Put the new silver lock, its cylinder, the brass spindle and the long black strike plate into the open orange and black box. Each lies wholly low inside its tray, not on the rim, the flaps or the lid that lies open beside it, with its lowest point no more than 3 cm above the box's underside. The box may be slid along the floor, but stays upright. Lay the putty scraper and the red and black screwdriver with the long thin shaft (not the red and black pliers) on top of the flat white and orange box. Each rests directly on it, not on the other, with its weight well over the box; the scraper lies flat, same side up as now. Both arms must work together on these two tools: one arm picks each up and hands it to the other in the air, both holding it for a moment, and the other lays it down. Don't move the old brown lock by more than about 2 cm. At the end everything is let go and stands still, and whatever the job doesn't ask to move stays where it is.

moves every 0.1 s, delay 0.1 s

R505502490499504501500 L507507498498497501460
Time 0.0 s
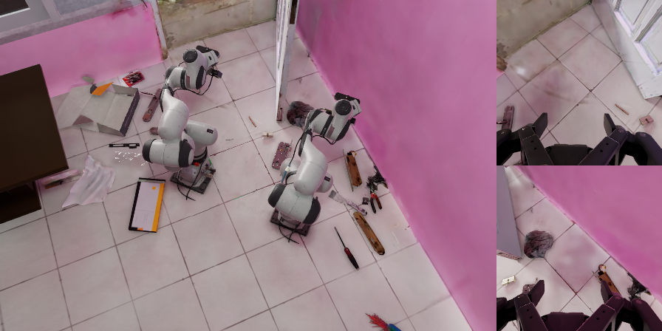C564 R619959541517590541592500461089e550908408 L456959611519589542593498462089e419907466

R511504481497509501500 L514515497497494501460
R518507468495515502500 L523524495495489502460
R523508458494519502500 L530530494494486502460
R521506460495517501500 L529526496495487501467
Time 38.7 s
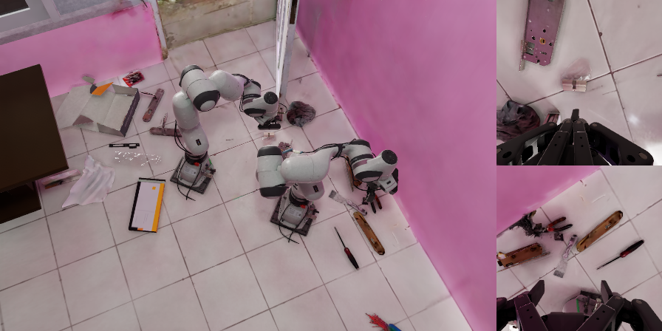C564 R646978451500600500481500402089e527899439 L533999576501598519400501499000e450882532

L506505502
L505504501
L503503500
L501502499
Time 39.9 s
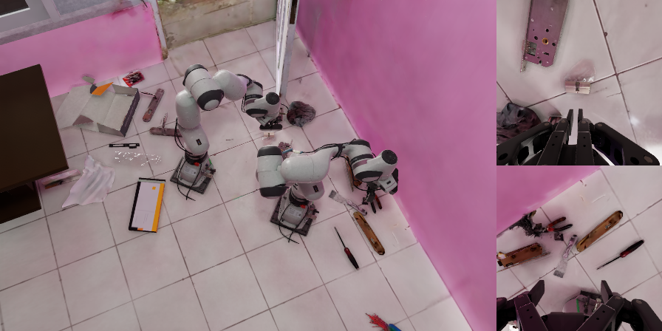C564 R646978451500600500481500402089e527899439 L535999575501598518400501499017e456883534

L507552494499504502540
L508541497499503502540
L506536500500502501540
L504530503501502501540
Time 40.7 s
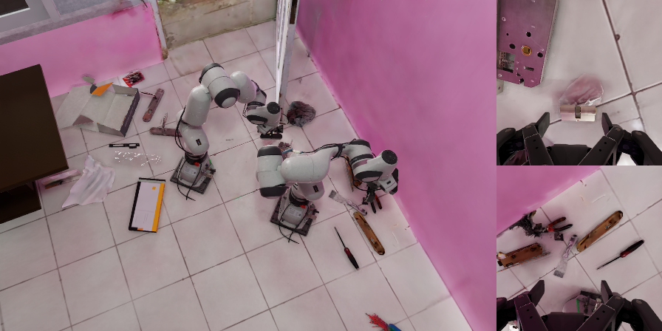C564 R646978451500600500481500402089e527899439 L537999572500599515400500502087e472891543

L501514504
L501512504
L500512504
L499512504
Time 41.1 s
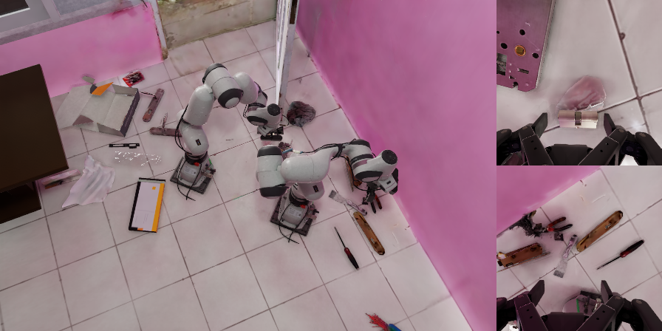C564 R646978451500600500481500402089e527899439 L537999572499599514400499502089e476893544

L499510503
L500507503
L500504503
L500502504
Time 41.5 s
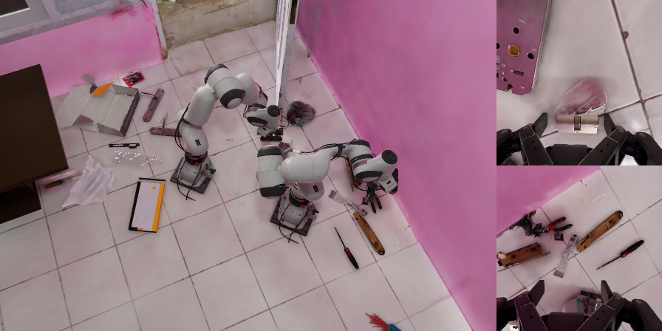C564 R646978451500600500481500402089e527899439 L537999572499599514400499502089e478895544

L499501504
L499501504
L499501503
hold
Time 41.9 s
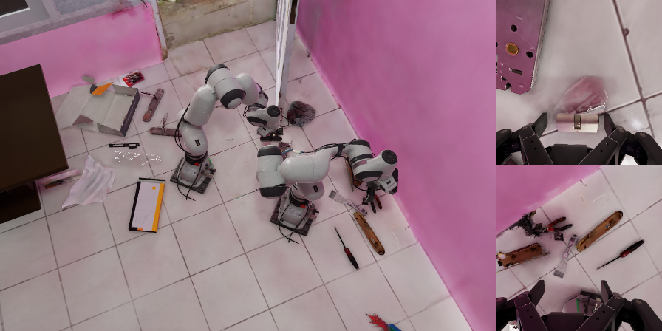C564 R646978451500600500481500402089e527899439 L537999573499599516400499503089e478895544

hold
hold
hold
hold
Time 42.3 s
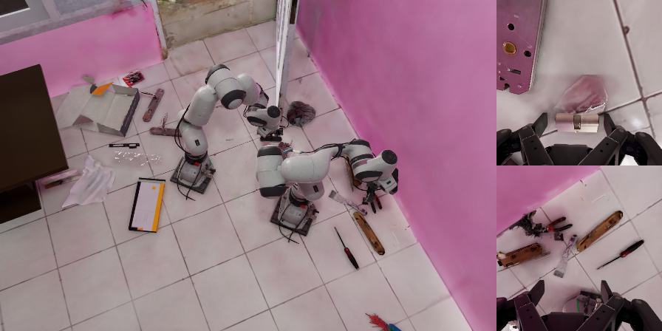C564 R646978451500600500481500402089e527899439 L537999573499599516400499503089e478895544

L500500500500500500460
L500500500500500500460
L500500500500500500460
L495499499500500501460
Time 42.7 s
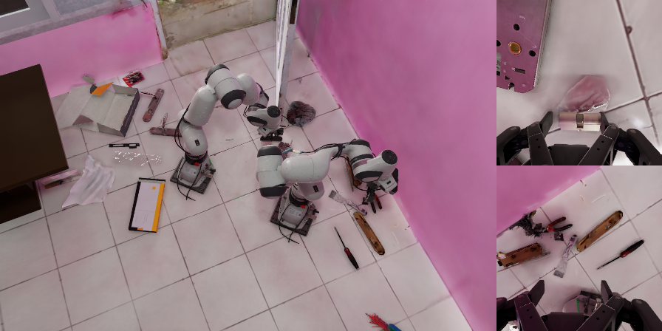C564 R646978451500600500481500402089e527899439 L538999573501599517400500503072e478895544

L493502498500500501460
L500500500500500500500
hold
hold
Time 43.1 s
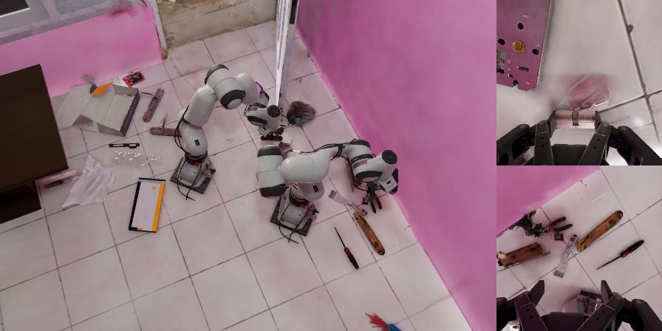C564 R646978451500600500481500402089e527899439 L538999573501599517400501503061e478894543

L500500500500500500514
L500496500500500500460
L500492500500500500460
L500482500500500500460
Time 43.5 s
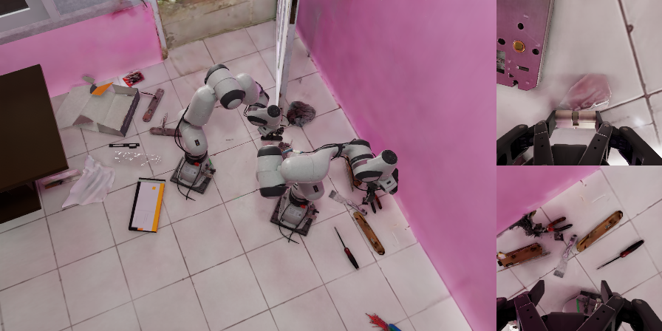C564 R646978451500600500481500402089e527899439 L538999573501599517400501503064e478894543

L499471500500500500460
L498450499500500500460
L495431499500500501460
L486417500499498502490
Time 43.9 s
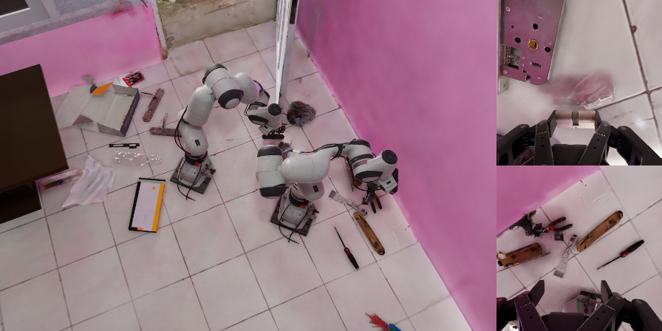C564 R646978451500600500481500402089e527899439 L541999574503598517400502502061e473892542

L476410500499495502490
L473432498499496502490
L461441499499490502490
L451449500498484502490
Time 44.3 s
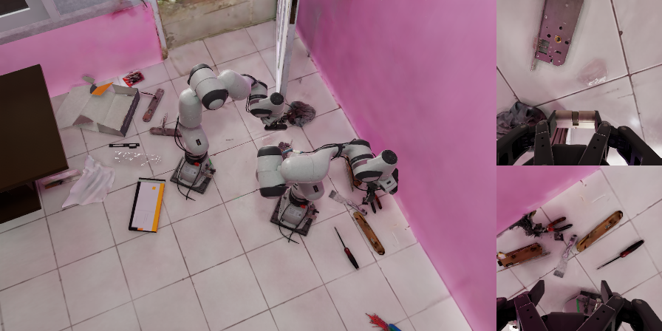C564 R646978451500600500481500402089e527899439 L541999577502598519400503496061e457884535

L445449503497478502490
L443445505498474501490
L447447504498475501490
L451452502498477500490
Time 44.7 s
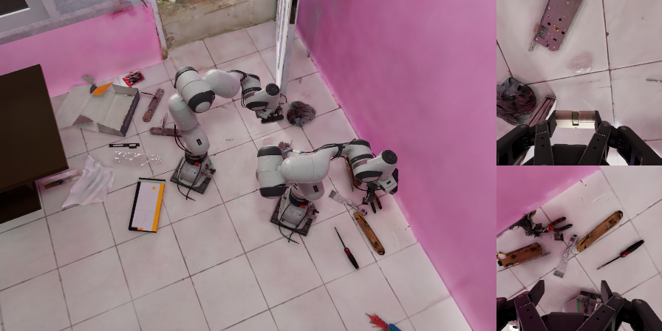C564 R646978451500600500481500402089e527899439 L531999580497598518402501479061e445881529

L459463498498482500490
L466472495498486500490
L475484492498491500490
L482491490497494501490
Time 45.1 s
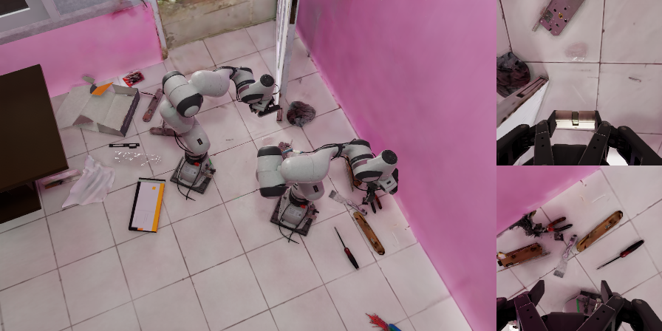C564 R646978451500600500481500402089e527899439 L521999584494598518408502460061e432880523

L487496489497497501490
L489498490497498501490
L490499490497498501490
L490498490497499501490
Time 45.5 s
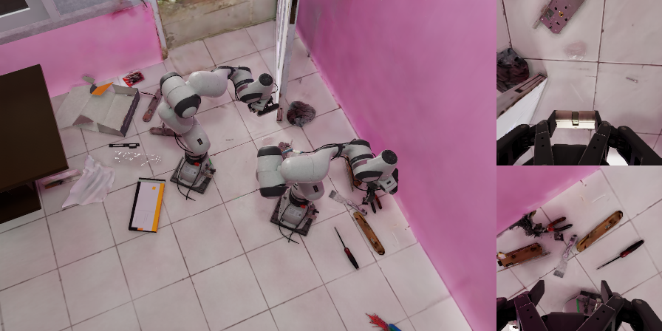C564 R646978451500600500481500402089e527899439 L519999584494598518410502457061e430880522

L492498492
L495497494
L497497497
L499499499
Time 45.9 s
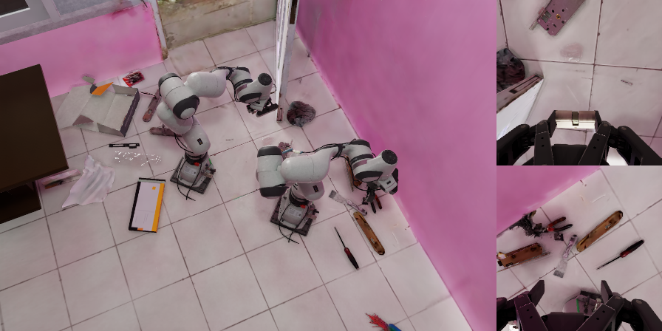C564 R646978451500600500481500402089e527899439 L517999582493599516411501455061e428880521

hold
hold
hold
hold
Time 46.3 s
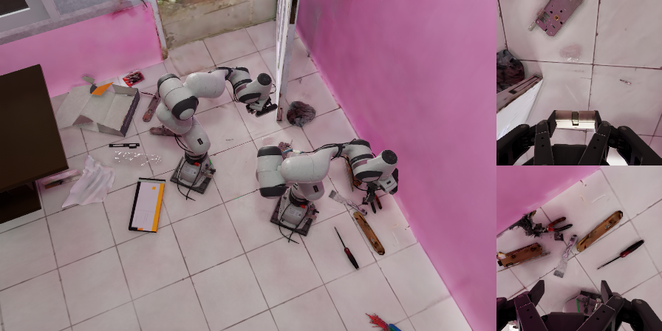C564 R646978451500600500481500402089e527899439 L516999582493599516410500456061e427880520

hold
hold
hold
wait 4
L502500501
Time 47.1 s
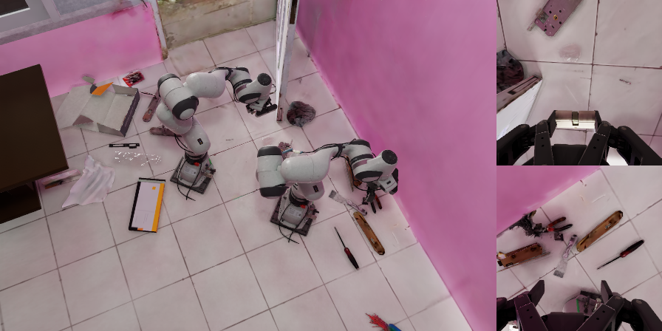C564 R646978451500600500481500402089e527899439 L516999582493599515410500456061e427880520

L502499501
L502499501
L502499501
L501499503500498499490e501500500
L498499510500493499490e503500501
L492500520499485498490e506499503
L484501533499475498490e511499506
L476503545498465497490e514499510
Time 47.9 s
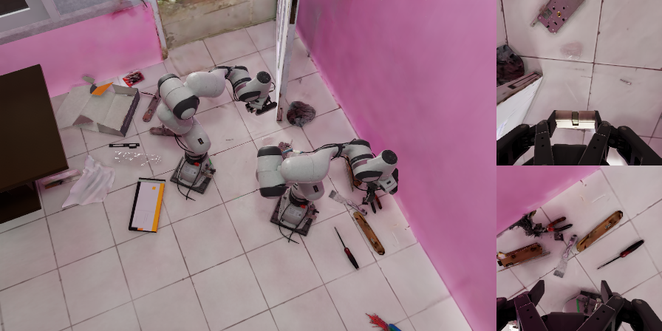C564 R646978451500600500481500402089e527899439 L516999584493599515412500453061e428880520

L467504556498456497490e518499515
L456505565497448497490e519499520
L445506571496441497490e520499525
L432508575496435497490e519500529
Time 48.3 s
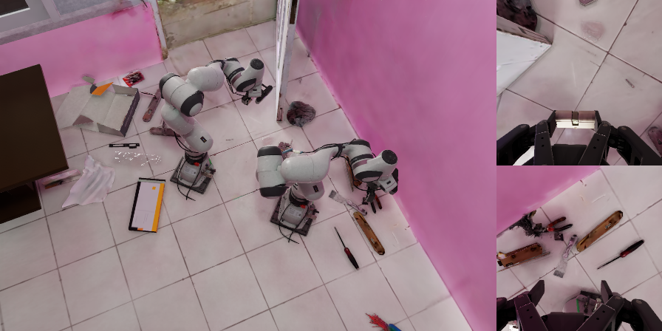C564 R646978451500600500481500402089e527899439 L505999602492599509441502419061e432880523

L419509576496429497490e517501534
L406510574495424498490e513503538
L393511569495421498490e508504541
L381512562494418499490e503506544
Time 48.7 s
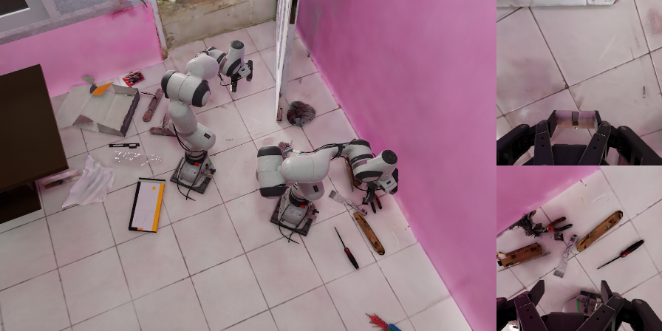C564 R646978451500600500481500402089e527899439 L484999623494600501498501400061e437880530

L370513552494416499490e496507545
L361513540493415500490e490509545
L402510524494439500490e492507533
L399510514494439501490e487508532
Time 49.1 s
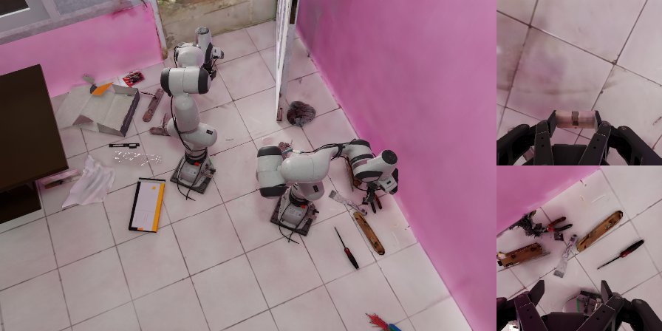C564 R646978451500600500481500402089e527899439 L440999643500600494578496437061e435882542

L393511505494435500490e482510530
L372513495493426500490e473512531
L401510493494445500490e477509523
L399510483494444499490e473510521
